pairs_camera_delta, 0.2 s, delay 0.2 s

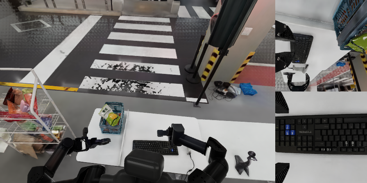R 282 466 1240, -2 67 75, 1 -75 67, 97. L -248 421 1143, 78 12 61, 53 -63 -57, 24. Camera 1332, 2 -69 -72

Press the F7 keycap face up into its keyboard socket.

R: position x=+26 y=-5 z=-15 rotation rx=+0.0 ry=-0.2 rz=+0.0 grip=-1 | L: grip=-1
